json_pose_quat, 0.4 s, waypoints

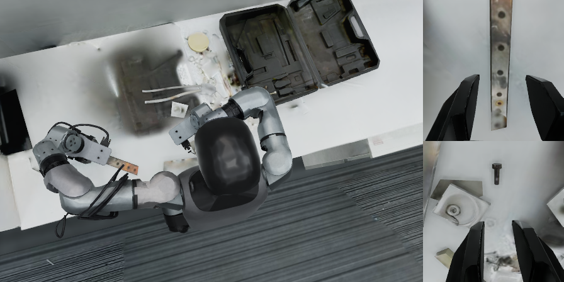R 180 9 70, -3 4 -100, 94 33 -2, 23. L 163 325 82, -13 -18 -98, -84 54 1, 42. Camera 0 133 1023, 14 -17 -97, -20 -97 14
{"right": {"position": [0.180, 0.009, 0.070], "rotation": [0.026, -0.580, -0.814, -0.009], "gripper": 0.023}, "left": {"position": [0.163, 0.325, 0.082], "rotation": [0.100, 0.476, -0.872, 0.050], "gripper": 0.042}}

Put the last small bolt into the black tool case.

{"right": {"position": [0.169, 0.035, 0.069], "rotation": [0.029, -0.602, -0.798, -0.016]}, "left": {"rotation": [0.100, 0.476, -0.872, 0.049]}}
